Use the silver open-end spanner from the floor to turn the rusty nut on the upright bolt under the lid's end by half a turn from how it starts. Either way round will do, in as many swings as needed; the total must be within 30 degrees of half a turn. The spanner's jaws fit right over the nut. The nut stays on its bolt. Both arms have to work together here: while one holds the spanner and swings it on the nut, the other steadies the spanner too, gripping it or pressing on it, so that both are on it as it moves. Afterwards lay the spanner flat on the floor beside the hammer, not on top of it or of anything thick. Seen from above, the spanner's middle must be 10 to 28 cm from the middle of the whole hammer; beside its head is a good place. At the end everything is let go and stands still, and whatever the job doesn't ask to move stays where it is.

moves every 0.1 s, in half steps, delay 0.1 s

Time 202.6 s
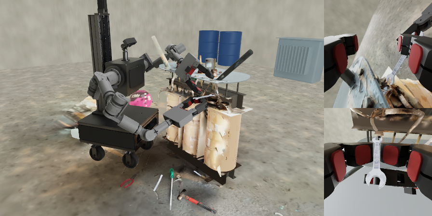C520 R568625637577465553444503583002e425625579 L567599632542533416446584507106e515563795

R504498499500494500499 L504500494498500501500
R500500500500500500499 L500500500
R500500500500500500499 L500500500
L499494504
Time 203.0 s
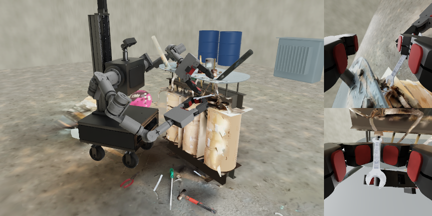C520 R568625637575465556442503581002e428625580 L567599632542533415446584506106e515563795

hold
hold
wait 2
Le480476497
Le461454493
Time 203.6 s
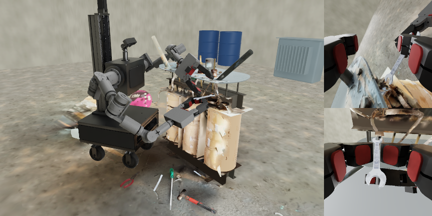C520 R569625636576465555442503581002e428626580 L567600632541533415445584506106e515562795

L500494500
L504494501
L506492500
L510494503
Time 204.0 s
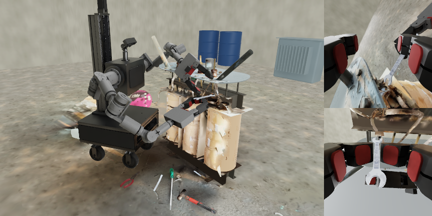C520 R569625636576465555442503581002e428626580 L567599632541533415444583506106e512558795

L505494502
L503496501
hold
hold
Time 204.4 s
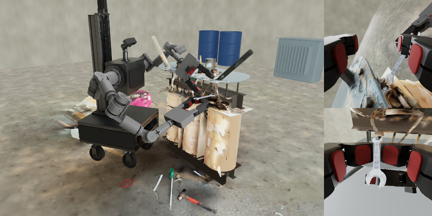C520 R569625636576465555442503581002e428625580 L567599632541533415445583506106e511557795

hold
hold
hold
R503500501 L501500497
R504500499502496499499 L503502497
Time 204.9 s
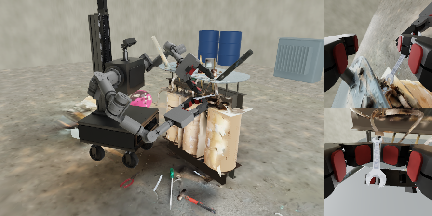C520 R569625636576465556442503581002e428626580 L568599632542533415445584506106e511557795

R504500501 L503502497
R505500502 L503502497
R504500501500496500499 L502502495
R504500499 L502502495501498502500
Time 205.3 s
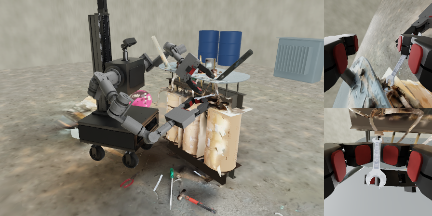C520 R570625636574465557440502580002e431627582 L568598632542532415446584506106e511558794

R504500501502496499499 L503502497e493498492
R504500501 L503504497
R503500503 L503504497
R503502501501498502499
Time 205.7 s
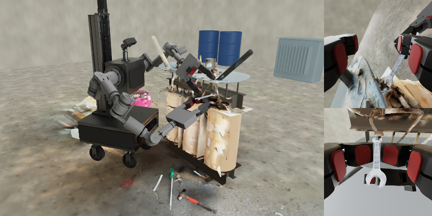C520 R571625636573464558438502578002e434628585 L569600631542533416445583506106e511558793

R504502501501496502499 L503500497
R504500501 L503502497
R503498503502496499499 L503502497
R502500499e515510518
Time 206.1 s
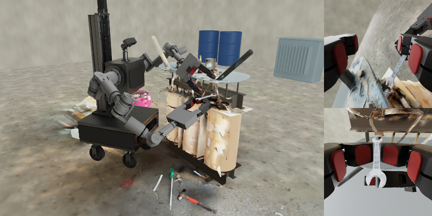C520 R571625636572464560436501577002e435628586 L569599630542533416445584505106e511559792

hold
hold
hold
hold
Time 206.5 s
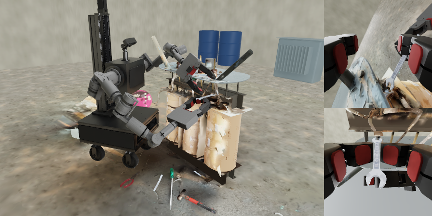C520 R571625637571464560435501576002e437629588 L570599630542533416445584505106e511559792

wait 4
R503502501
R504504499
R503504501
R503502501
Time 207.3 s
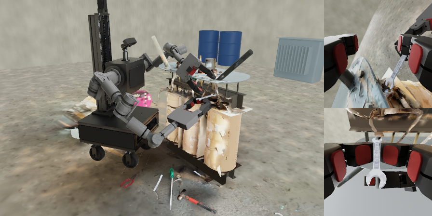C520 R572626636571464560436501577002e438630589 L570599630542533416445583505106e511559792

hold
hold
hold
hold
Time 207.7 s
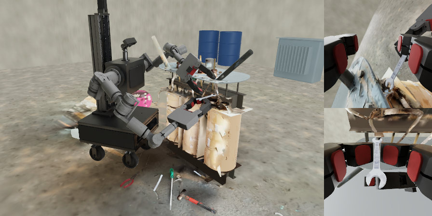C520 R572626636571464560436501577002e438630589 L570599630542533416445583505106e511559792

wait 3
R499502503
R501502504
hold
R501500504
hold
R503500501
R503500503
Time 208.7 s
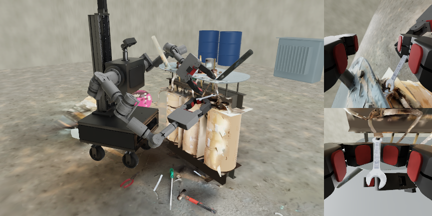C520 R572626637571464560435501576002e438630590 L570599630542533416445583505106e511559792

hold
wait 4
R501500502
R501500504
R504500505
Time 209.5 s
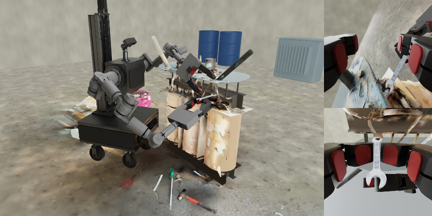C520 R572626638571464560435501576002e439630590 L570599630542533416445583505106e511559792

R504498505
R504500505
R503500503
R501500504
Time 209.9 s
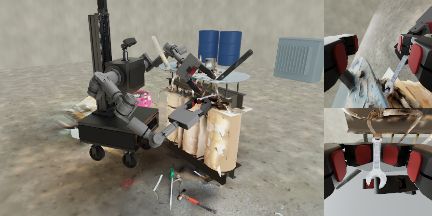C520 R573626639571464561435501576002e439630590 L570599630542533416445583505106e511559792

R501500504
R503500503
R503498503
R501498504
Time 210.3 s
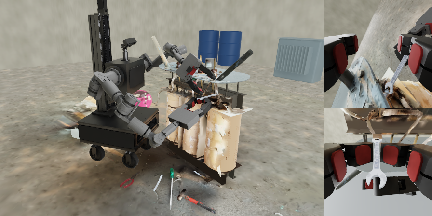C520 R574626640571464561435501576002e439630591 L570599630542533416445583505106e511559792

R501498504
R503500503
hold
hold
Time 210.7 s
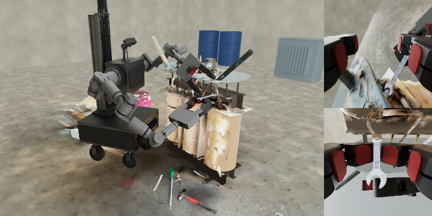C520 R574626640571464561435501576002e439630591 L570599630542533416445583505106e511559792

hold
hold
R498500501 L502502499
R498498501500502500499 L501504497
L501506497
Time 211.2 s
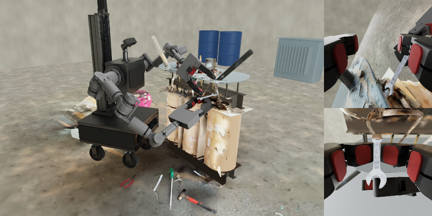C520 R574626640571464560436501577002e439630590 L570599630542533416445583505106e511559792

R497500499500502500499 L502506499
L502504499498500501500
R499500503500504500499 L499502498
R499500503500506500499 L500504500
